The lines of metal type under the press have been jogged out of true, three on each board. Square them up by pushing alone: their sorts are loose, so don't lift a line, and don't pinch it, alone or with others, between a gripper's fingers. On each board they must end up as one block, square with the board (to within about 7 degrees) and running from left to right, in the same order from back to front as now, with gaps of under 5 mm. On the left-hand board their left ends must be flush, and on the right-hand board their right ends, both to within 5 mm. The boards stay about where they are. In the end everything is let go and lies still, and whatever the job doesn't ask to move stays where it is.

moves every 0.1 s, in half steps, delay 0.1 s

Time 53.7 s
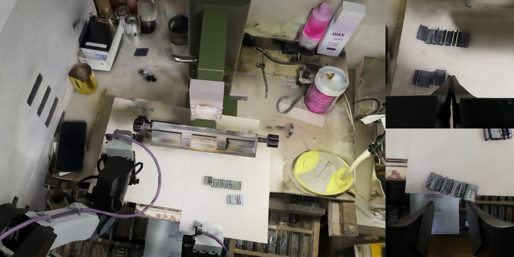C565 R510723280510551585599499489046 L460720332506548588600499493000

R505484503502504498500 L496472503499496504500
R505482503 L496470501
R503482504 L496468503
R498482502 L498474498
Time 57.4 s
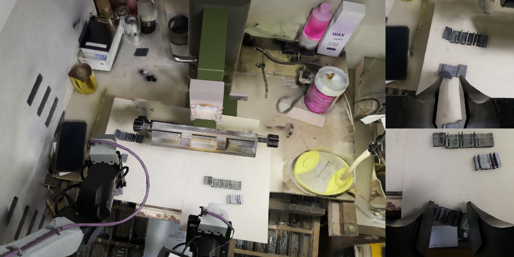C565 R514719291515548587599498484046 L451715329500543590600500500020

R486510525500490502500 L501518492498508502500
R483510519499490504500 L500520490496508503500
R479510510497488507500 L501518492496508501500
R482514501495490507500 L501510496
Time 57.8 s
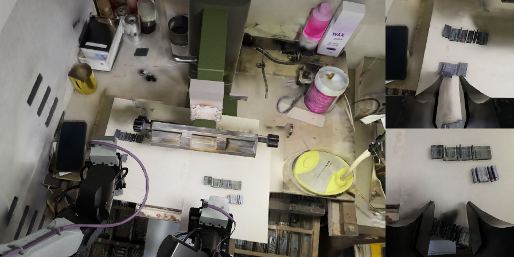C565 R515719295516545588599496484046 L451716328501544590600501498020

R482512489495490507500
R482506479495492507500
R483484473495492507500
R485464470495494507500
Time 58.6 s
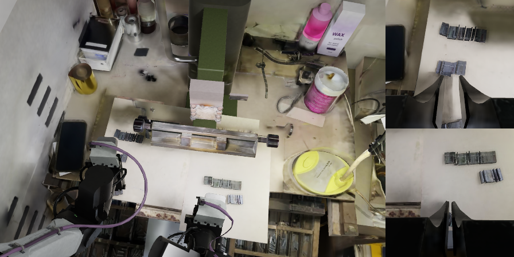C565 R509710294514548587598502483002 L452717328504544590600500495020

R461518507487518496500
R472522511488518500500
R482524513488518502500
R488528514488516502500
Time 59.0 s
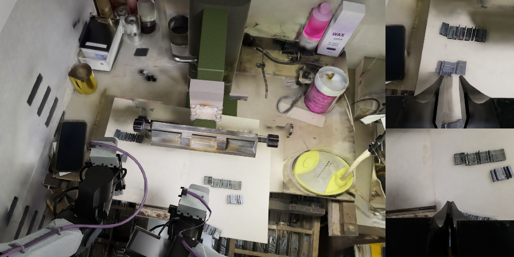C565 R503709297523550583596500473000 L452717328504544590600500495020

R494530509488512502500
R494534501488506502500
R493536497488502502500
R493540497490500502500
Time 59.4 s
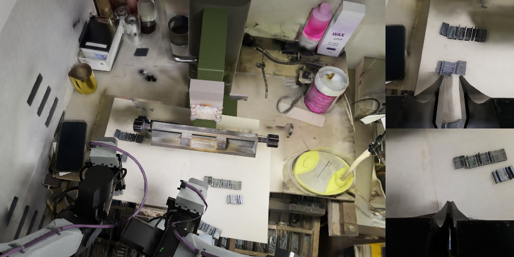C565 R502711299529551581594500467000 L452717328504544590600500495020

R491536497490500502500
R489536496491498504500
R489536496491498504500
R487536496491498506500
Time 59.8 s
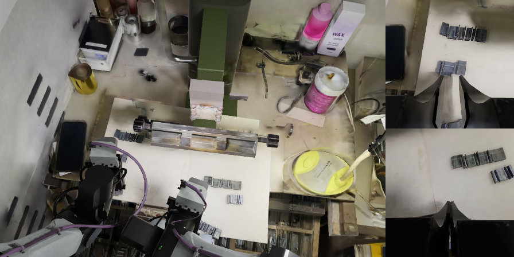C565 R503712300530551580594498466000 L452717328504544590600500495020

R489538494491498504500
R491538494492498503500
R493536493492498503500
R493534493492498503500
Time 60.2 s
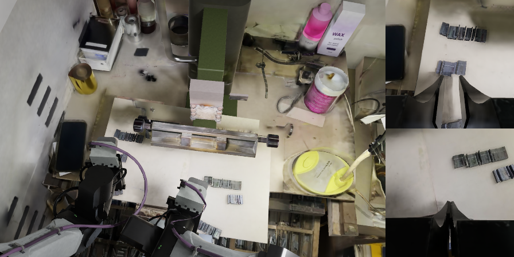C565 R503712300530552580594499466000 L452717328504544590600500495020

R494534491492498501500
R494534491490498502500
R494534491490498502500
R495528493492498503500
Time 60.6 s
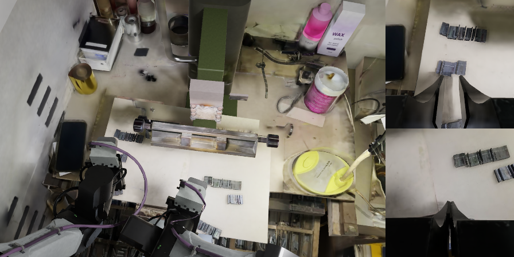C565 R502713300530552580594499466000 L452717328504544590600500495020

R495518495494498503500
R496508499
R496504499
R500502500
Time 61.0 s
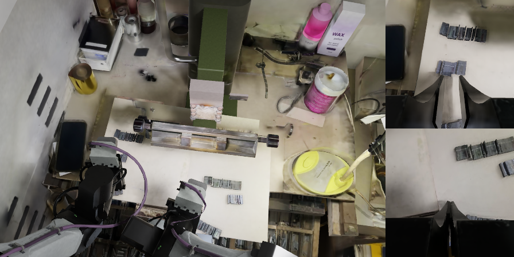C565 R502717299528555579594500467000 L452717328504544590600500495020

hold
hold
hold
hold
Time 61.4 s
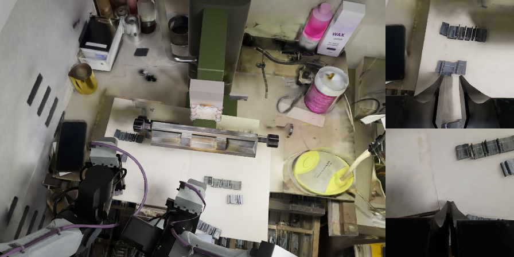C565 R501717299528555578594499467000 L452717328504544590600500495020

hold
R504484497 L498512500
R503468495502498498500 L498522500
R506462487504496499500 L498522502
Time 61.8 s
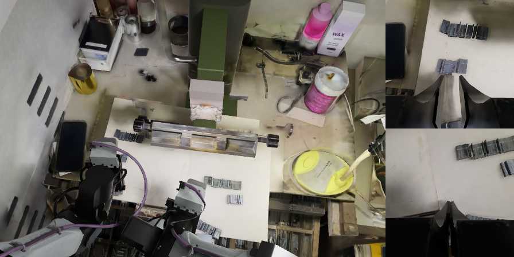C565 R501717299528555578594499467000 L451719327503546589600502496020

R511456480504494499500 L504502511509500496500
R519458468504494501500 L503502508508500499500
R525470457506492499500 L503506504
R536482449505492495500 L502506500
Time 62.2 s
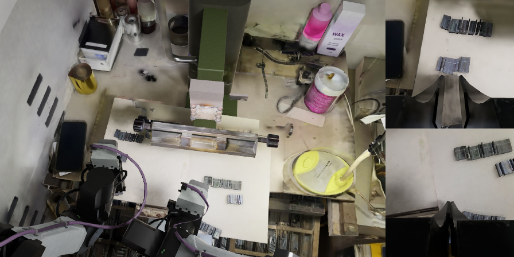C565 R502713297525555579595500469000 L451721328503544590600501496020

R540486448505494495500 L502508498
R538482453508496497500 L502506502
R539480454510498498500 L503506508
R541480454512498498500 L505504515
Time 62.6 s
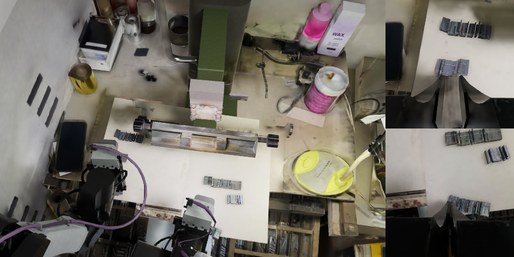C565 R506714288522556580597499474000 L451721329503543590600500496020

R545480455511498496500 L507504525496504503500
R544484460512498498500 L510506533496506503500
R541490466512498498500 L513506536496510503500
R533494480512500498500 L515506530496520503500
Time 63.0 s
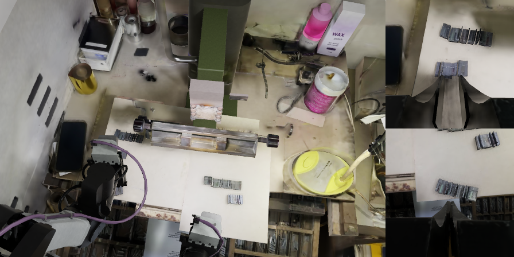C565 R509714281519555581597499477000 L451721332503543590600499497020

R525494493512502498500 L516506522497530505500
R519494503510502498500 L513506516497532505500
R517496503509500494500 L511504516497530505500
R513500504509498494500 L508502521496520503500
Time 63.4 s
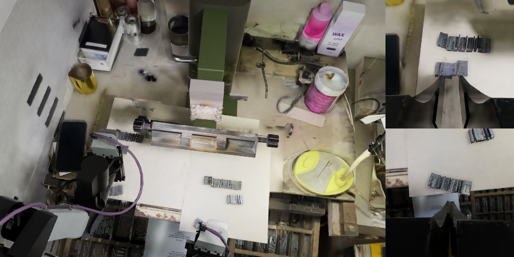C565 R511716278519554582597501476000 L451721336511543590599499488020

R509500504509498494500 L508502523496512503500
R505496505509498496500 L510502523498506502500
R501492506510498500500 L510502521498504502500
R499490506511496502500 L507502515
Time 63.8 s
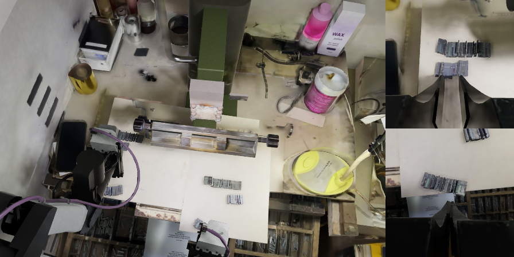C565 R513717278522554581597498476000 L452721339515543589599499484020

R499490506508496501500 L506502509
R497488505508496501500 L503496495
R497486505508496501500 L501492484
R497488505508496501500 L500468478
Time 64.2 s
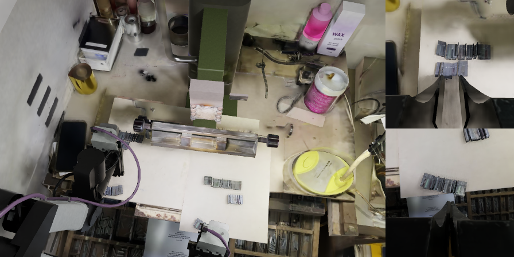C565 R513718278521553582597498476000 L452721339515543589599499484020

R499490504506498501500 L499444474
R500492502 L500442457496498503518
R502494502 L499460439491494504518
R504496499 L497488417483486505511
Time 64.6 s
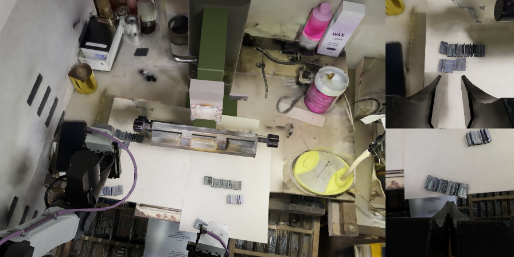C565 R512717279520550584597499478000 L451713335515542590599499484032

R504498499 L489510402477480506500
R504498499 L479520406477476506500
R506500499 L472522412479472506500
R506500499 L469522418481472507500
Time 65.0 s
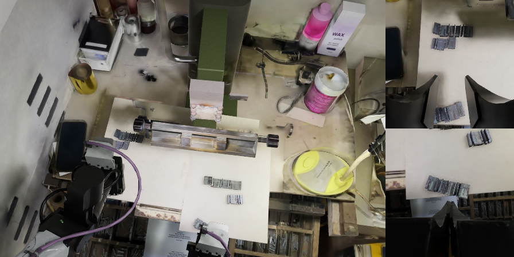C565 R512716279519550584597500478000 L453710322512547587599498487038

R504500499 L470520424483472507500
L469516439485474507500
L469518451489476506500
L471516463493480505500
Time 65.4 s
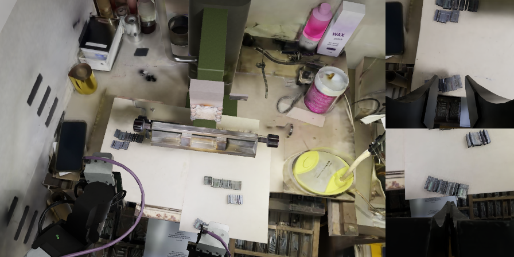C565 R513716279519550584597500478000 L452713312505555584600499495038

L479510471497482505500
L480508477499484504500
L482506481501486504500
L483502487503488504500
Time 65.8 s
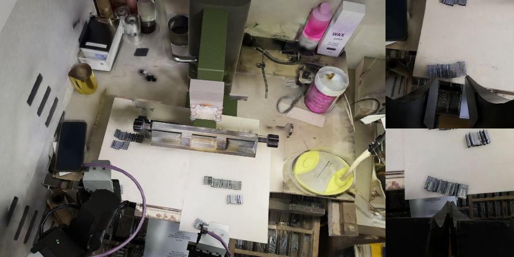C565 R513716279520550584597500478000 L450715307501558581600500500038

L486502492505490503500
L487502498505492503500
L490504500505494503500
L492502503504494501500
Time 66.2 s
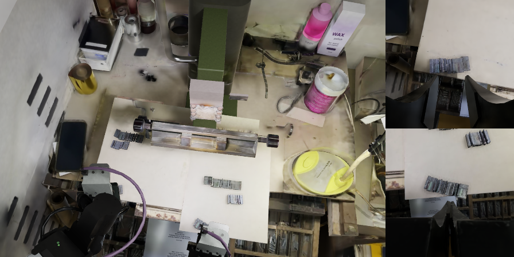C565 R513716279520550584597500478000 L449717305498559581600500502038

L495496505506494501500
L497490509510494498500
L497488509510496498500
L497486509510496500500
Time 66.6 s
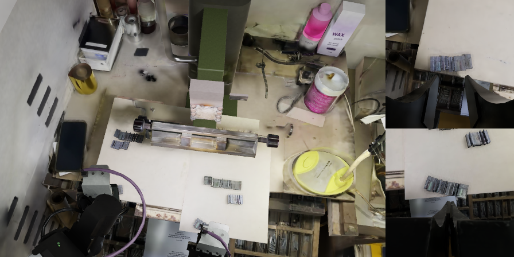C565 R513716279520550584597500478000 L449718304498560580600501502038

L500482512510496498500
L500482512510496498500
L502484512510496498500
L502486510508496499500
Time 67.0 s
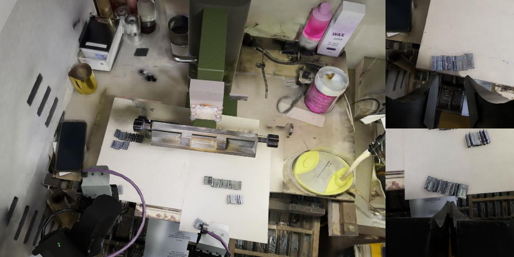C565 R513716279520550584597500478000 L448718305497559580600501503038

L503490506
L503492504
L503494504
L503496504
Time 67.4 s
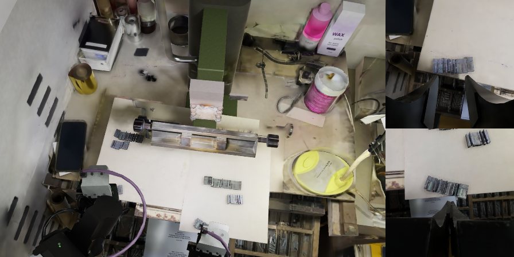C565 R513716279520550584597500478000 L448717305495557582600501505038

L502496502
L502496502
L502496502
hold
L502496502
L502496502
L502496502
L502496502
hold
